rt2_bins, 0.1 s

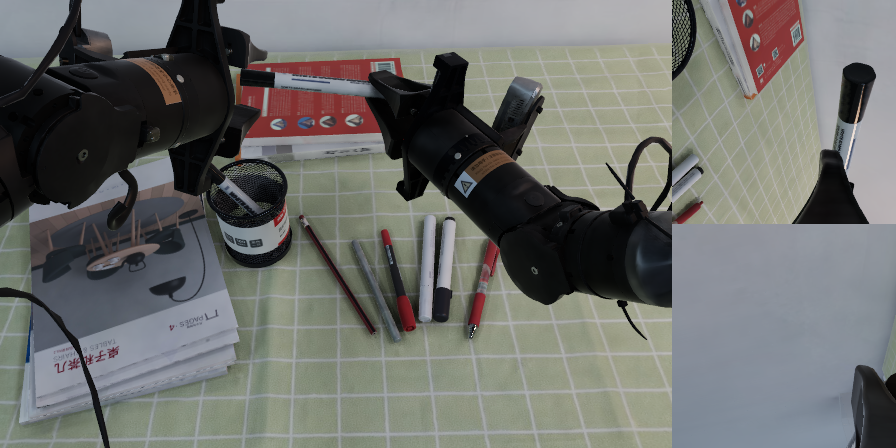R 449 5 220, 84 55 -1, -12 17 -98, 14. L 394 121 273, 81 -31 -50, 46 -18 87, 41. Camera 21 32 558, 62 3 -78, 2 -100 -3

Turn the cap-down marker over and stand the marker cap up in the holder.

0 127 126 127 132 129 128 230 128 128 128 128 128 128 152
